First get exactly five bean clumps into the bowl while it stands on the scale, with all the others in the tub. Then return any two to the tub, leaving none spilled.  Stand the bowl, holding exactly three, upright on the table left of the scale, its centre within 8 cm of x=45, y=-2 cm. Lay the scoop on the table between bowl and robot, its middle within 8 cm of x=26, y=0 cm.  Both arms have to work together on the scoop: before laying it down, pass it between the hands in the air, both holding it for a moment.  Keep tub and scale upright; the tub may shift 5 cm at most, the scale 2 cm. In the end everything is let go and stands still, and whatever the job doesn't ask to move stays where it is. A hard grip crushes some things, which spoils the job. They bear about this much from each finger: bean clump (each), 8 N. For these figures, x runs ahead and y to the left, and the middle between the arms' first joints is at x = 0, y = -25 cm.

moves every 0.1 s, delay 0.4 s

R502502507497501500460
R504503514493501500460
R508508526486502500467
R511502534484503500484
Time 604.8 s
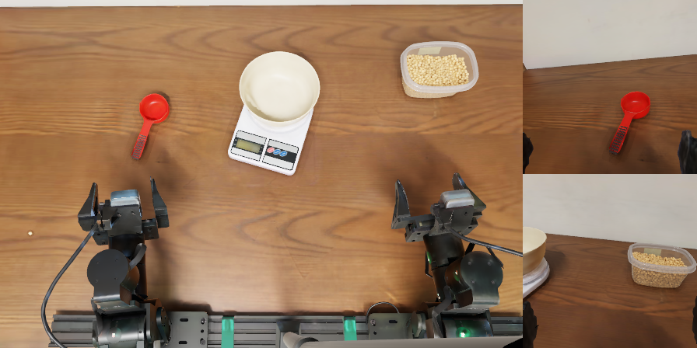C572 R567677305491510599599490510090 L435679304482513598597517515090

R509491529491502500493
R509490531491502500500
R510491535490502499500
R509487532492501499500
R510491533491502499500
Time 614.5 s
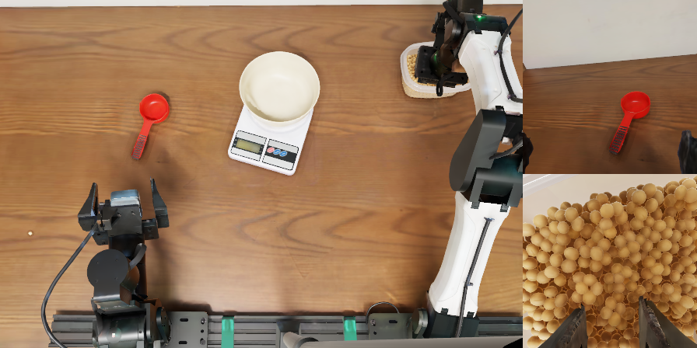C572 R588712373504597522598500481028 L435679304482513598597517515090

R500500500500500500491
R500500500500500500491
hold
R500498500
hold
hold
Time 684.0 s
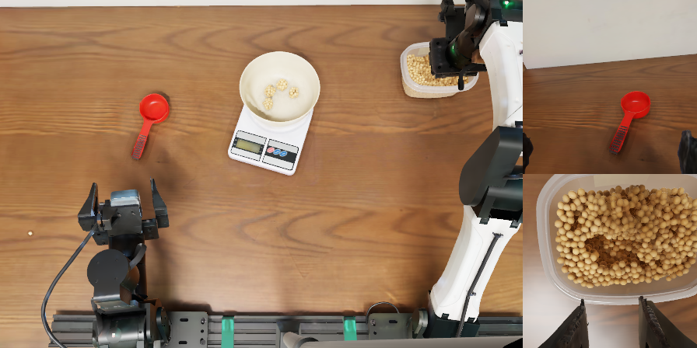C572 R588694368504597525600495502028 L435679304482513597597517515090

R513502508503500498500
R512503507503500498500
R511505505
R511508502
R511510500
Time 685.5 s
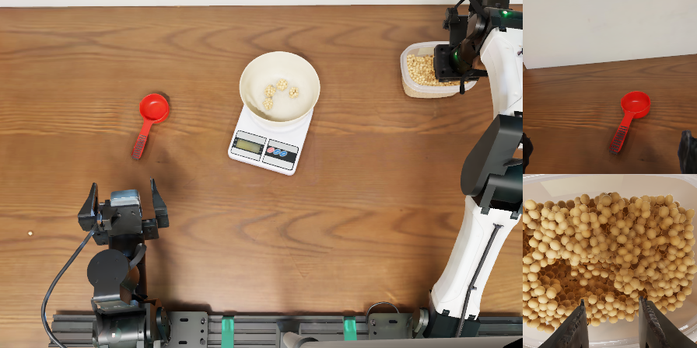C572 R595704372505597525600495500028 L435679304482513597597517515090

hold
R500503500
R500506501
R500508502
R500509502
R500509502
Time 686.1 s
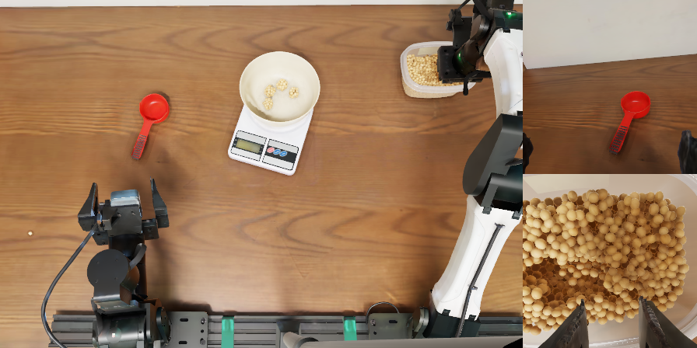C572 R597705371506597525600494499028 L435679304482513597597517515090

R501508502
R500505501
R500506501
R501506502
R501508502
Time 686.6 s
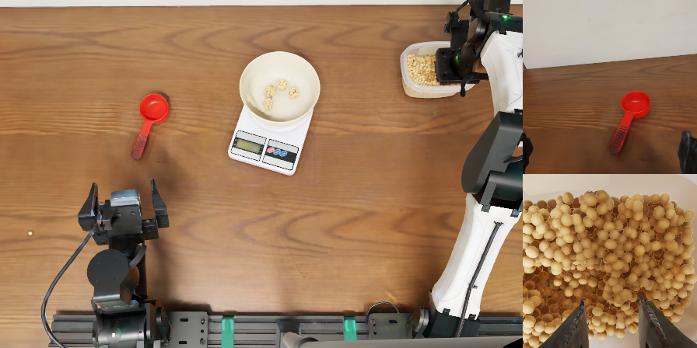C572 R597708372506597525600494499028 L435679304482513597597517515090

R500506501
R501505502
R501505502
R501507503
R501505502
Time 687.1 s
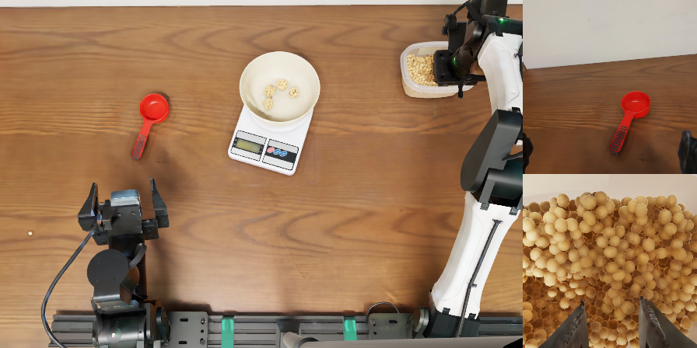C572 R597711373506597524600494500028 L435679304482513597597517515090

R500503501
R500502500
R500502500
R500502500
R500502500
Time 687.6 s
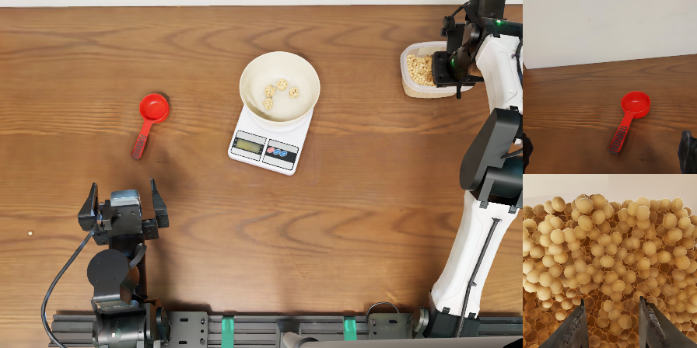C572 R597713374506597525600494500028 L435679304482513597597517515090

R500502500
hold
hold
hold
R500501500500500499491
R500501500500500499491
R500501499500500500495
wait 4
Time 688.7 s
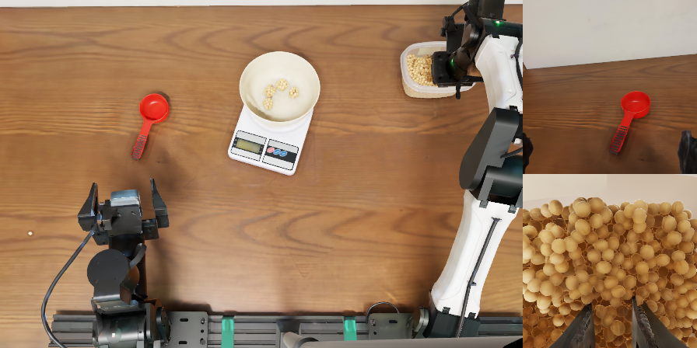C572 R597714374506597525600494499020 L435679304482513597597517515090

hold
R500489500501500499500
R500478502504500499500
R501465504507500498500
R501452505509500497500
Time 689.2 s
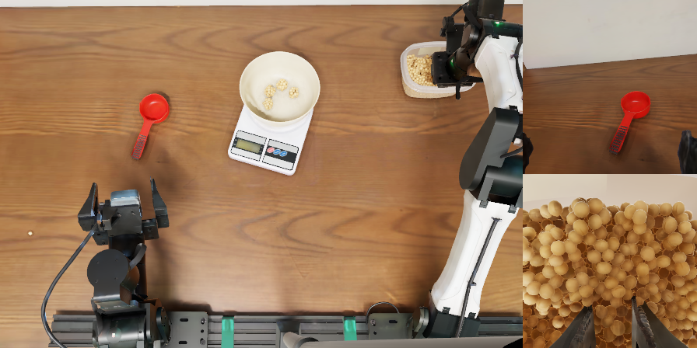C572 R597714374506597525600494499020 L435679304482513597597517515090

R501439505507502499500
R500430504505504500500
R500435509508504500500
R501451511511504499500
R499468502507504500500
R498469498506503500500
R497466498507503500500
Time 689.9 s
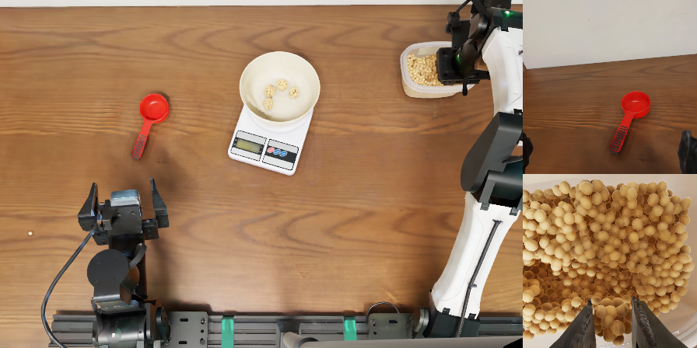C572 R597707371506598521600494499020 L435679304482513597597517515090

R498464500508503500500
R499464504509502500500
R499466507509502500500
R499468508508501499500
R499469508508501499500
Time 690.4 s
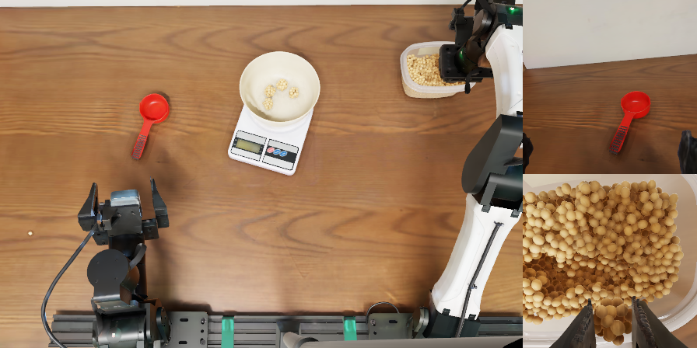C572 R597703369506598521600495496020 L435679304482513597597517515090

R499469508508501499500
R500470508508501499500
R500476507507501500500
R500486506504500500500
R499495505
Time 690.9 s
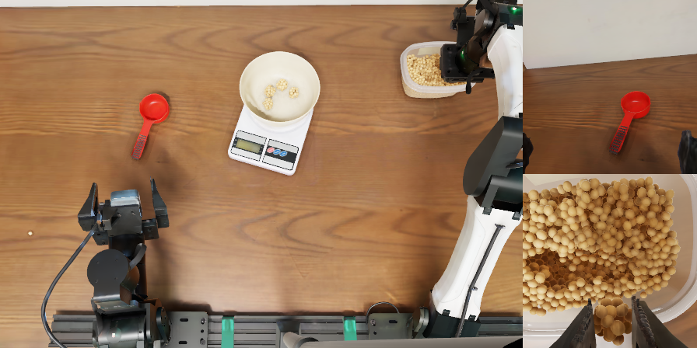C572 R597702369506597521600495495020 L435679304482513597597517515090

R499501502
R499505500
R499507498
R499507498
R500507498
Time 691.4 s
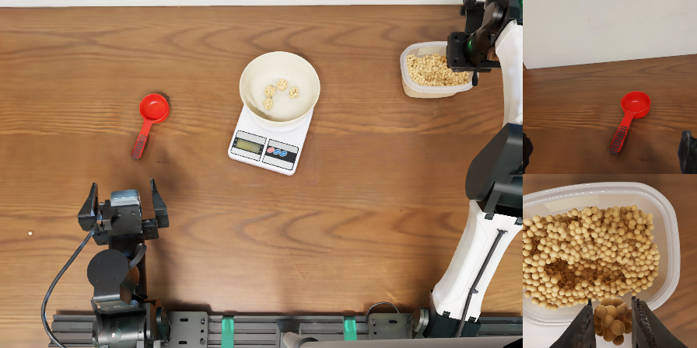C572 R597693371508595529600494493020 L435679304482513597597517515090

R500507498
R500507499
R499507499
R499506499
R500506499
R500506499
R500505500
R500505500
R500503500
hold
R500498501
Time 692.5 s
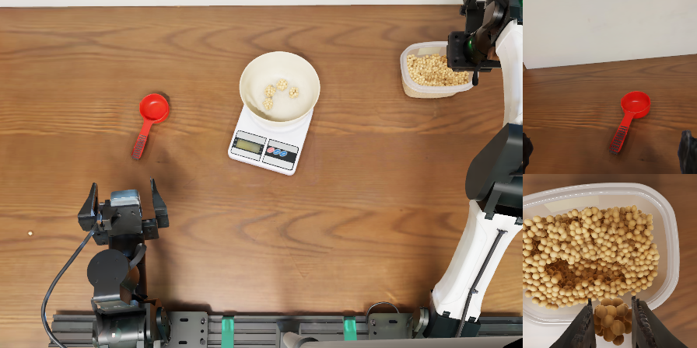C572 R597693371508595529600494493020 L435679304482513597597517515090

R500498501
R490496499501498500500
R479493498501497500500
R468490495501495501500
R457486494501493501500
R454478493503493501500
R455471493505494501500
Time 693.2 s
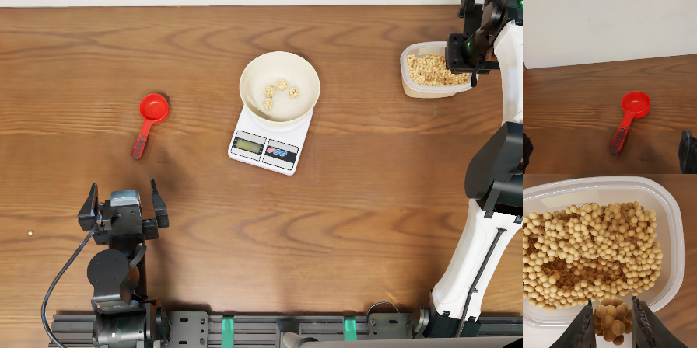C572 R597695371507596527600494493020 L435679304482513597597517515090

R456469492505494501500
R457471492504495501500
R455476491503495502500
R455479489502495502500
R456479489503495502500
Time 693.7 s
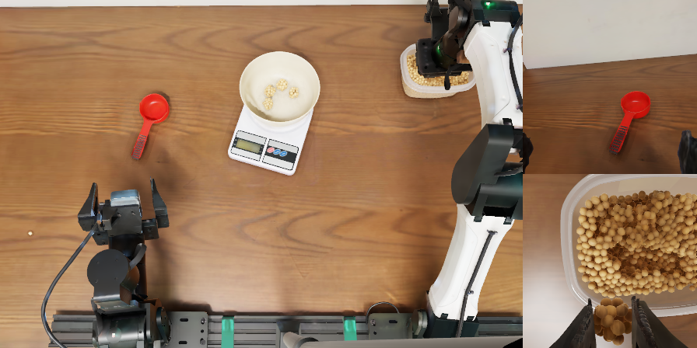C572 R581695369504597525600495504020 L435679304482513597597517515090

R456480488503494502500
R455481488503494502500
R456483489502495502500
R455484488502495502500
R456483490503495502500
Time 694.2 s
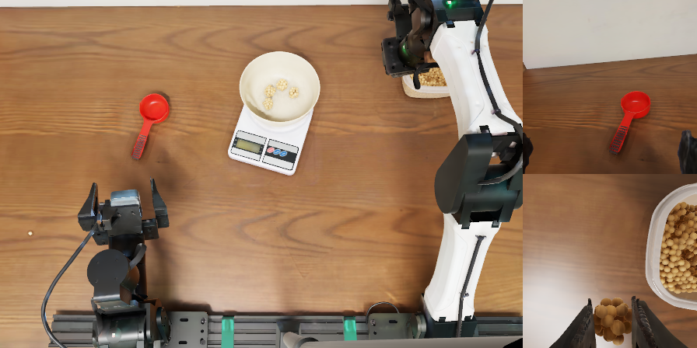C572 R565691368501596526599496513020 L435679304482513597597517515090

R456483492503495502500
R456482492503495502500
R456482495504495503500
R456487495503495502500
R456493494502495502500
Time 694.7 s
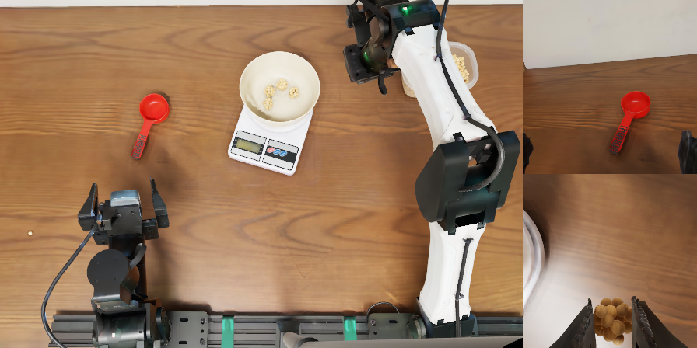C572 R544690364496597525597497525020 L435679304482513597597517515090

R455498495501495502500
R456502494499495501500
R459511495499495501500
R461518497500495501500
R465522498499496501500
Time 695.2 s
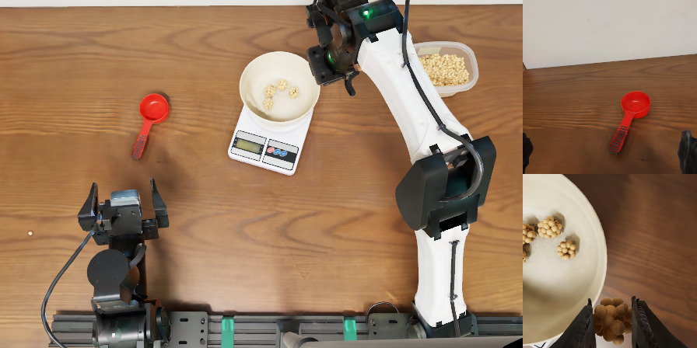C572 R526685362491596528594498534020 L435679304482513597597517515090

R475529501
R484531504
R493531502499501500500
R497532497496501499500
R497529496496501499500
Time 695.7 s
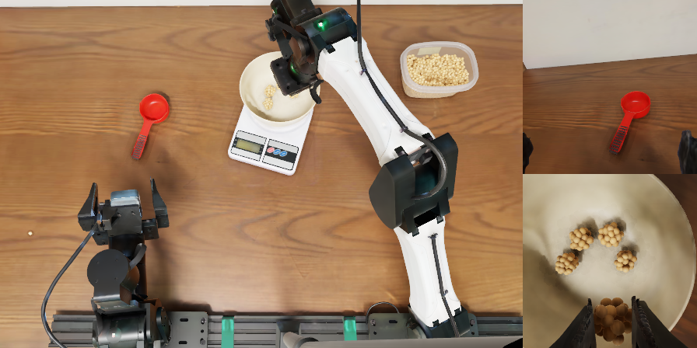C572 R510691360489596525591499543020 L435679304482513597597517515090

R497525496497501499500
R497522496
R497520496
R498520496
R498520496497500499500
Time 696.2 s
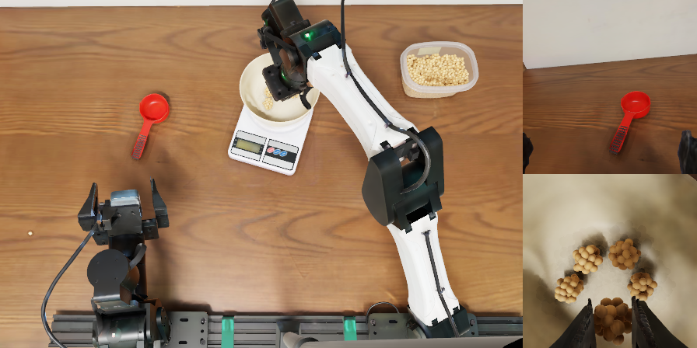C572 R508700362488596526590500543020 L435679304482513597597517515090

R498520496497500499500
R498520496
R497516496
R498513495
R498511495
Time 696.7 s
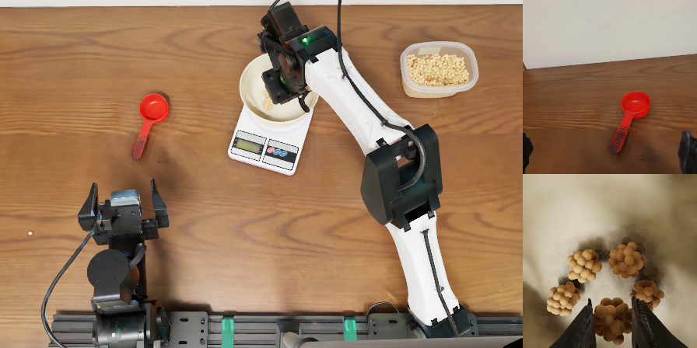C572 R507704362488596525591500543020 L435679304482513597597517515090

R498511495
R498511495
R498511495
R498508495
R498504497
R499502499
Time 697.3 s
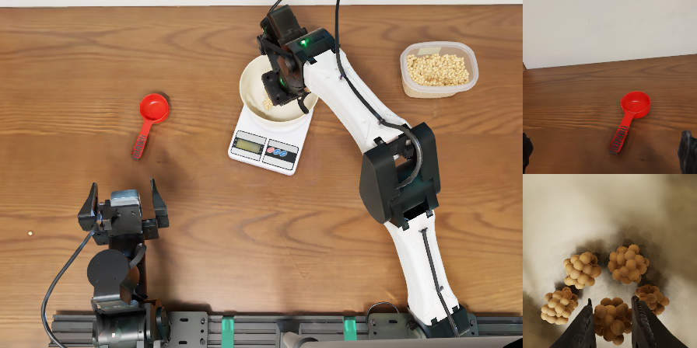C572 R507706362489596525591500543020 L435679304482513597597517515090

hold
hold
hold
R501500500500500500512
R500500500500500500512
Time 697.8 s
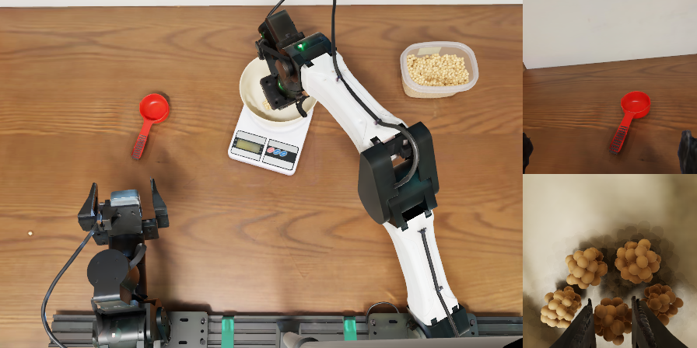C572 R507709361489597523590500543020 L435679304482513597597517515090

R501500500500500500506
hold
hold
hold
R500489502502500501500
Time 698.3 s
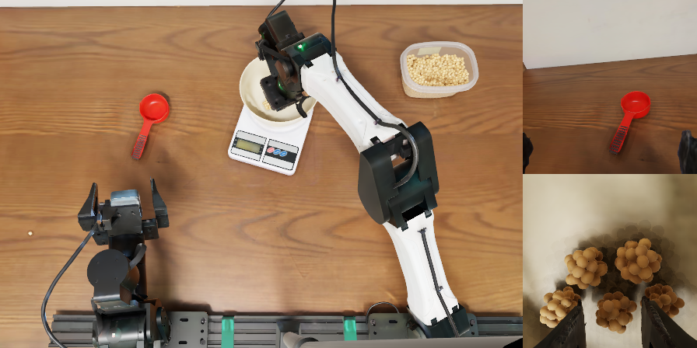C572 R507709361489597523590500543031 L435679304482513597597517515090

R499479503504500502500
R498465504507500503500
R498452505510500504500
R504447511508502503500
R510444516507504503500
R508452517507503503500
R506469514506503502500
R508484507503502500500
R507487506502502500500
R507487506502502500500
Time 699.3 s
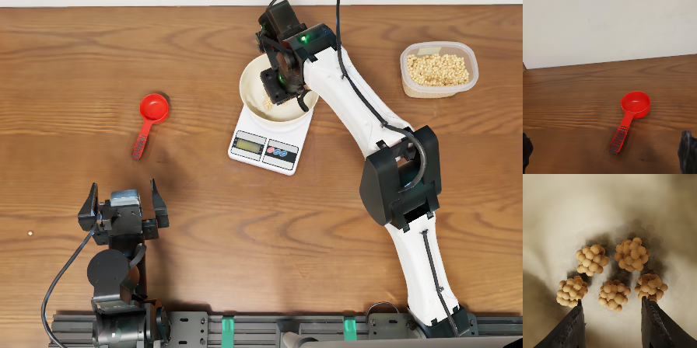C572 R506700362487596526591500542031 L435679304482513597597517515090

R506488507503502501500
R506492506
R504495503
R501495502
R500495501
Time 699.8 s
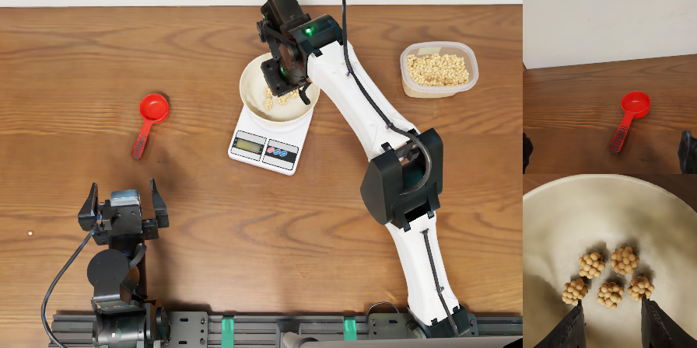C572 R507696363487595528591500542031 L435679304482513597597517515090

R499495501
R499495501
R500495500
R500496500
R500496500
R500497499
R500497499
R501497499
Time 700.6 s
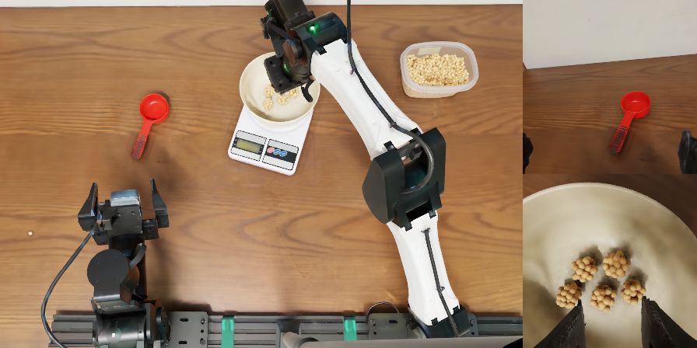C572 R508695365487595529591501540031 L435679304482513597597517515090

R500497499
R500497499
R501498499
hold
hold
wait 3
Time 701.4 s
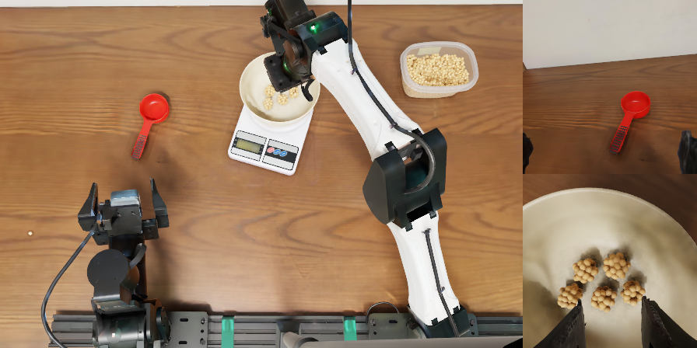C572 R508694365486594530591501540031 L435679304482513597597517515090

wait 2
R499508502
R499515505
R498523507499500499500
R499529507
R500529506497500498500
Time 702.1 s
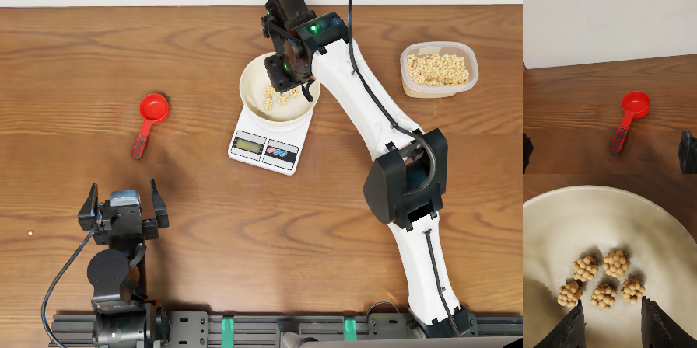C572 R508694365486594530591501540031 L435679304482513597597517515090

R501537504495500497500
R501542504494500497500
R501542506495500497500
R500534506497500498500
R500530506497500498500
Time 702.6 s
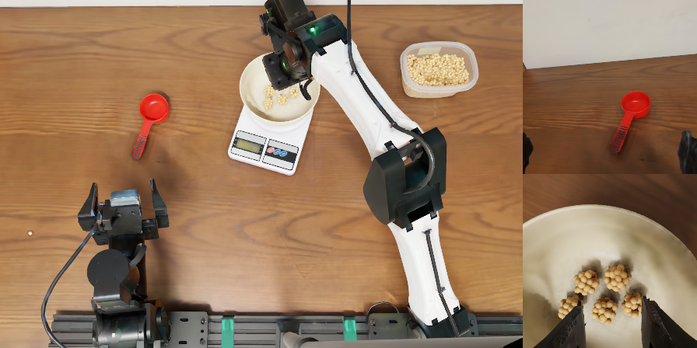C572 R507695367485593533591501540031 L435679304482513597597517515090

R501529504497500498500
R501532504496500498500
R501533504496500498500
R501534504496500498500
R501531505497500498500
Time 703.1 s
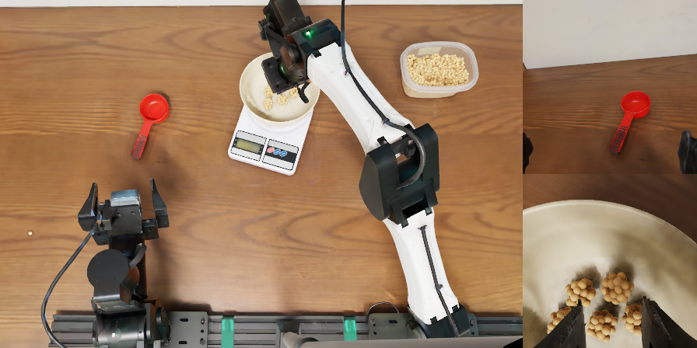C572 R507701368486594531592501540031 L435679304482513597597517515090

R501527504497500498500
R501525503497500498500
R502524503497500498500
R501523502497500498500
R501522503497500498500
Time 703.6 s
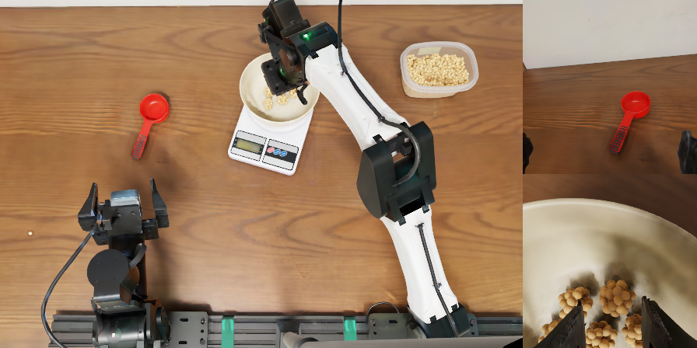C572 R507705369486594531592501540031 L435679304482513597597517515090

R501522503497500498500
R502519502
R502511501
hold
R499497501
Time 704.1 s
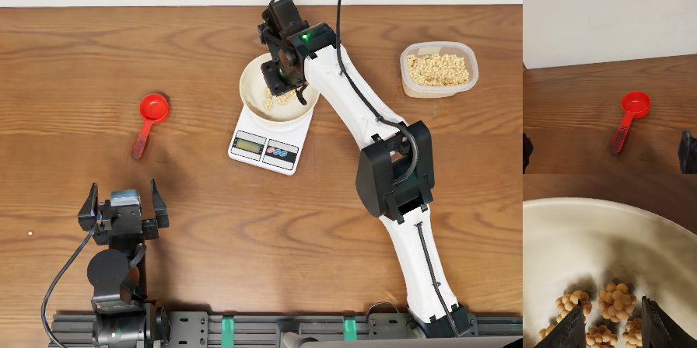C572 R506707369486595530592501540032 L435679304482513597597517515090

R499498500
hold
hold
R500499499500500500487
R500500499500500500487
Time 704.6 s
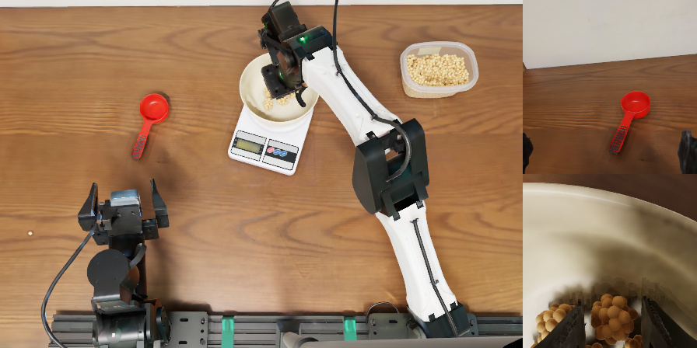C572 R507711370488595528592500540032 L435679304482513597597517515090

R500500499500500500494
hold
hold
hold
hold
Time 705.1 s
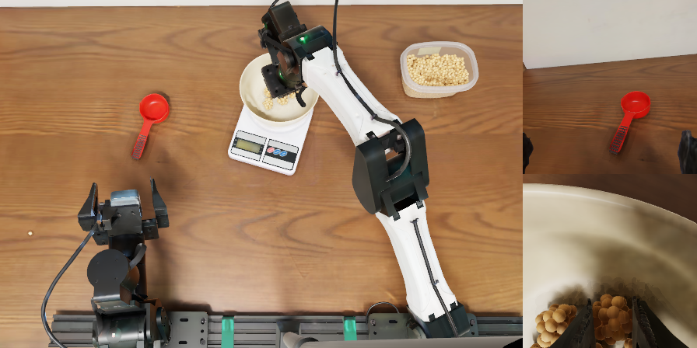C572 R507711370488595528592500540021 L435679304482513597597517515090

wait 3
R499490500502500501500
R499480501504500502500
R498466503506500503500
R498453504508500504500
R498434504511499505500
R498420502512499505500
R517423500510503504500
R533431503508507504500
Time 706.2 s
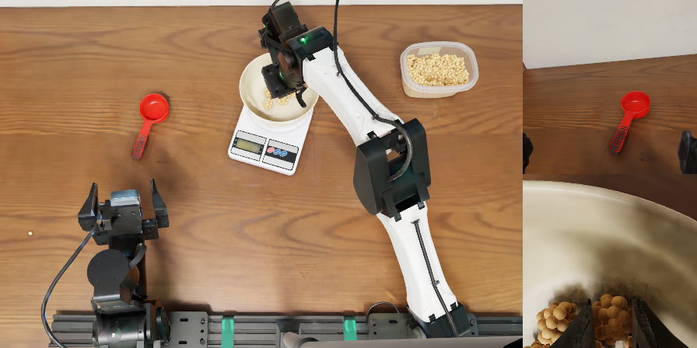C572 R507710370487595529592500540021 L435679304482513597597517515090

R546453504505510503500
R552475503501511502500
R548491501499511501500
R543496500499510501500
R541493500500510501500
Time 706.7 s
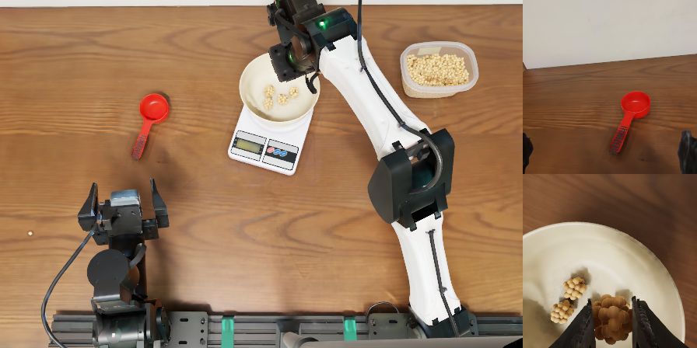C572 R512689370485591538593501537021 L435679304482513597597517515090

R542487501501510502500
R543484503502510502500
R543485503502511502500
R542487503501510502500
R542488502501510502500
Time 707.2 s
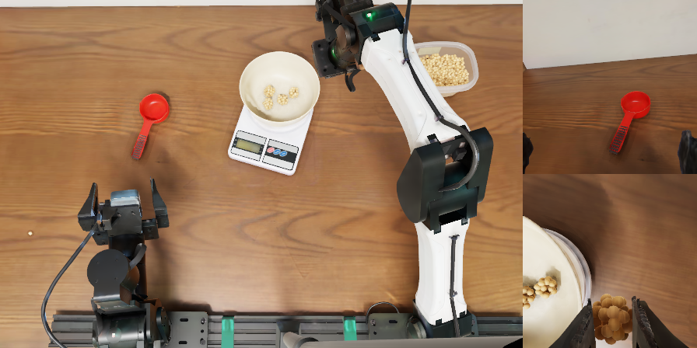C572 R532691370492594534597500523021 L435679304482513597597517515090

R542489501500510502500
R542491500499510502500
R542491499499510502500
R541492501500510501500
R541493502500510501500
